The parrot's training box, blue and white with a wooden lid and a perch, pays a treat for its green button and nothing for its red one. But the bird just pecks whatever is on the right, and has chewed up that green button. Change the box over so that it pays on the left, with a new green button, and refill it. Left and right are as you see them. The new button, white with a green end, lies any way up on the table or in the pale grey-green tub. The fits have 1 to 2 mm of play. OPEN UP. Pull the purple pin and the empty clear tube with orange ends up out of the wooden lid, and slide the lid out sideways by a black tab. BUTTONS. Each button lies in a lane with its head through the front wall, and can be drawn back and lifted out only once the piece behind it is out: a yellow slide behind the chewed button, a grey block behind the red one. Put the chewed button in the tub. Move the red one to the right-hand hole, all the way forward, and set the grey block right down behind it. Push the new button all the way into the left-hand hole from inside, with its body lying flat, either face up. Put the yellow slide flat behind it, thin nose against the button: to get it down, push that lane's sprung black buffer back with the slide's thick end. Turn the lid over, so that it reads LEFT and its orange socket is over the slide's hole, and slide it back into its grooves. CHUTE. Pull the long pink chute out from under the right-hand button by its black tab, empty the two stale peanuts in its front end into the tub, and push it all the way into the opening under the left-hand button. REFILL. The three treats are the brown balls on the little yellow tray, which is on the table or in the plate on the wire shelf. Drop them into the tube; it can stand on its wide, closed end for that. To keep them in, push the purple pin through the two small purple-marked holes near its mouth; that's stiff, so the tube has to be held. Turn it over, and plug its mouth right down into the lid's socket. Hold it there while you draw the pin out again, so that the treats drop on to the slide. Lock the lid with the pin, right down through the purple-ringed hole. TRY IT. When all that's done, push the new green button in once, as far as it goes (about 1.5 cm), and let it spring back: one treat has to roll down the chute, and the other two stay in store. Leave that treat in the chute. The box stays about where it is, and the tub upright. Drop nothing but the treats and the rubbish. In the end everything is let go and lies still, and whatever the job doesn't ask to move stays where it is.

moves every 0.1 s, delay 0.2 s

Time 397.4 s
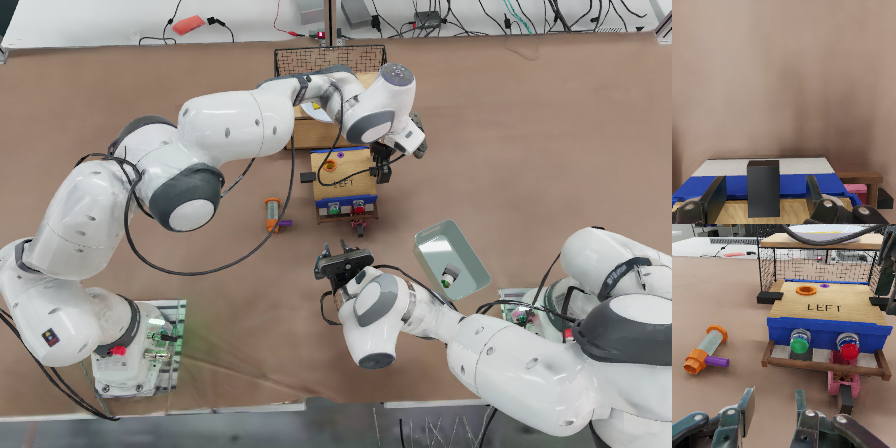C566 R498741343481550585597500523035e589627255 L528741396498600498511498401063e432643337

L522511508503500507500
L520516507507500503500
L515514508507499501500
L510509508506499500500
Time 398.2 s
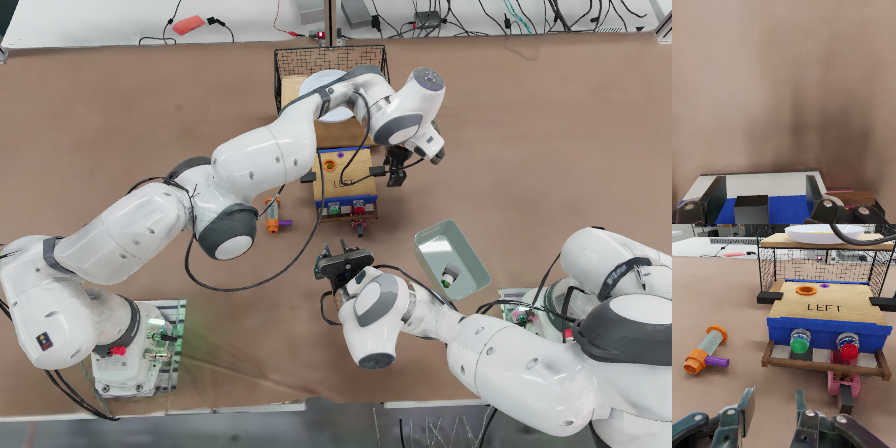C566 R498741343481550585597500523035e589627255 L535743395489599497510498400063e441670335

L500501505503499501500
L501503502
L501503501
L501502500
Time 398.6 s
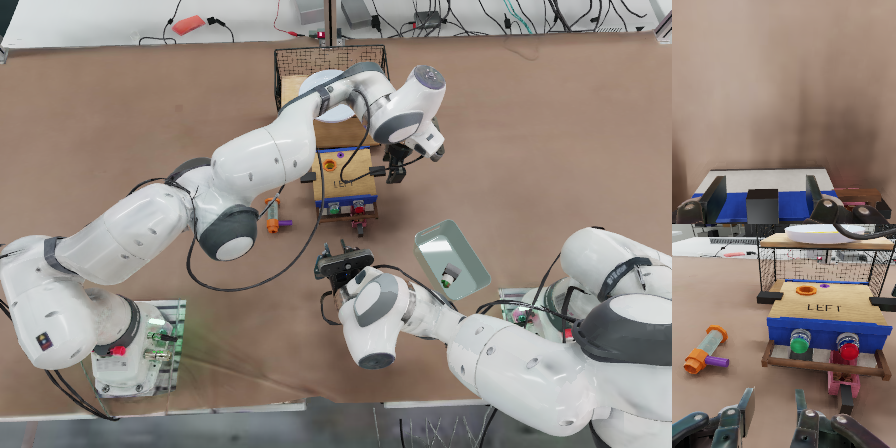C566 R498741343481550585597500523035e589627255 L535742397488599500510501401063e442672335

hold
hold
L499498500
hold
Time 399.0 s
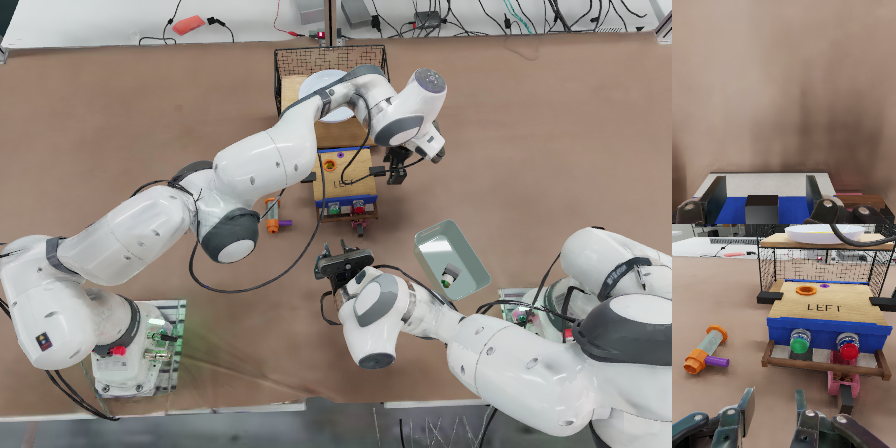C566 R498741343481550585597500523035e589627255 L535743397488599501511502401063e442674335

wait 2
L498504501499500499500
L497510501
L495515502498500498500
L494519503498500497500
L488516501497500498500
L481508496496500499500
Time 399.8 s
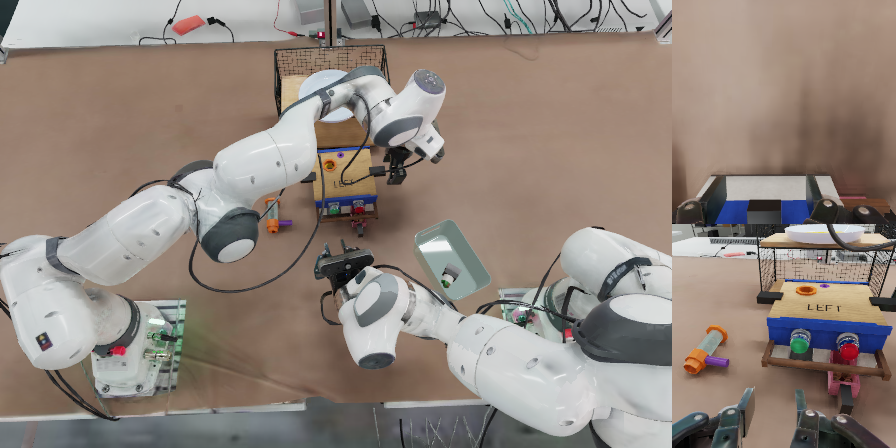C566 R498741343481550585597500523035e589627255 L535745398489599501511503401063e441672335

L478500492496500499500
L476495489496500499500
L476494487496501500500
L477494486496501501500
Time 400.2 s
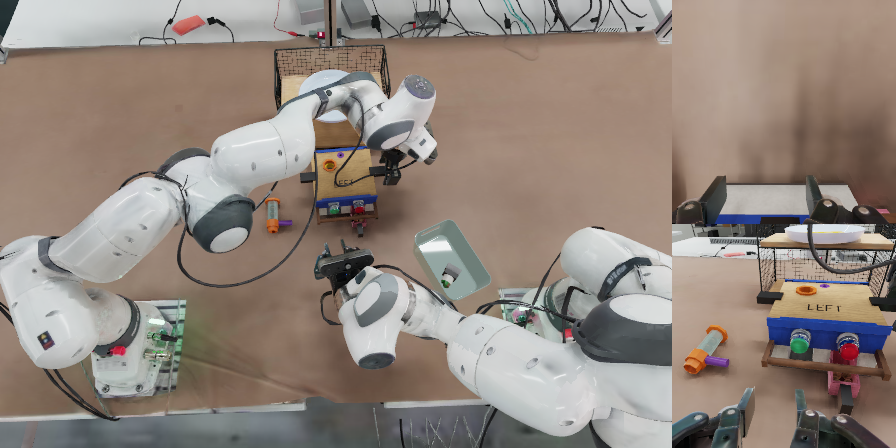C566 R498741343481550585597500523035e589627255 L533750401490600502511503401063e440664337

L480495487496502501500
L482497489497502500500
L487498491497502499500
L487498493497502499500
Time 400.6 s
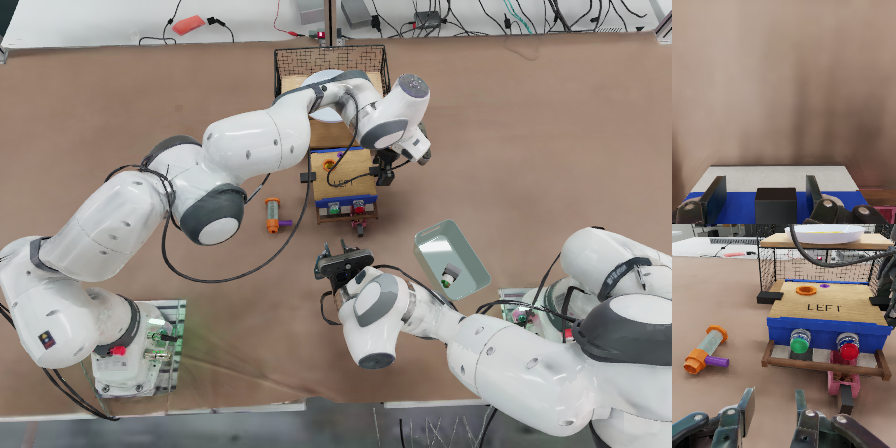C566 R498741343481550585597500523035e589627255 L528749399488599501511502401063e438656337

L485498493497503500500
L485498493497503500500
L482498493497503501500
L479498493497503501500
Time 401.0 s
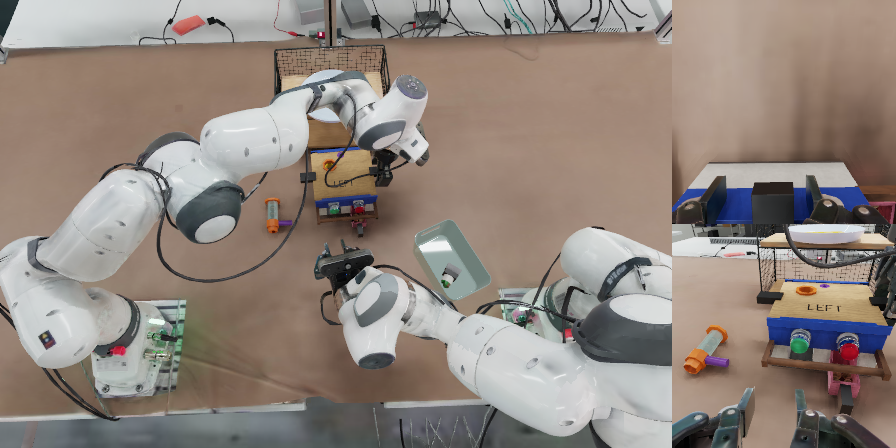C566 R498741343481550585597500523035e589627255 L527749399489599501510502401063e437653337

L479498493497503502500
L479498493497503502500
L479498494497503502500
L479498494497503502500
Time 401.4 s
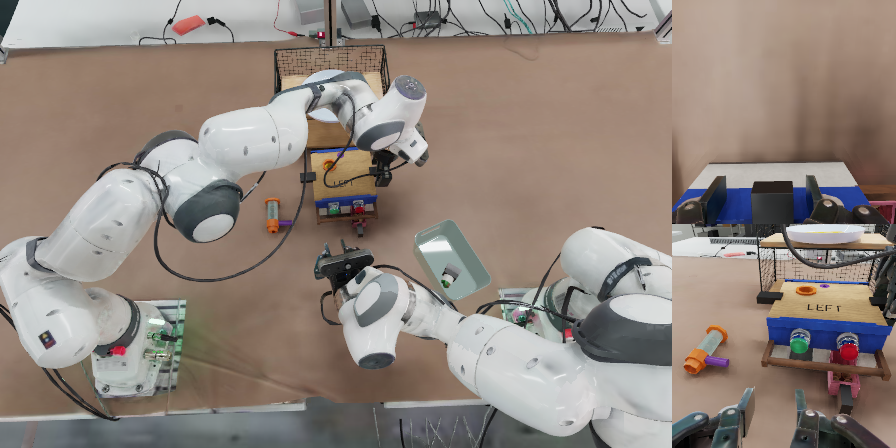C566 R498741343481550585597500523035e589627255 L527749399489599501510502400063e437652337

L479498494496503502500
L479498494496503503500
L480499494496502503500
L481502493496502503500
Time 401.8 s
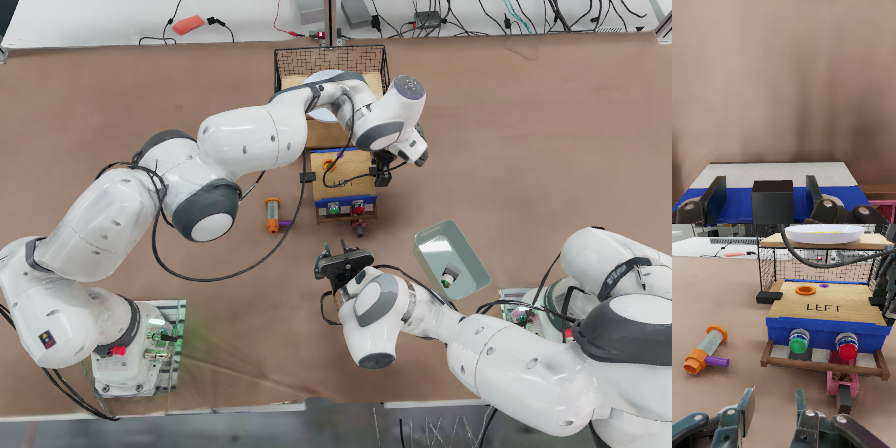C566 R498741343481550585597500523035e589627255 L527749399490599502509502400063e436651337

L483507490496501503500
L484512488496501504500
L487514488497500503500
L490514489497500503500
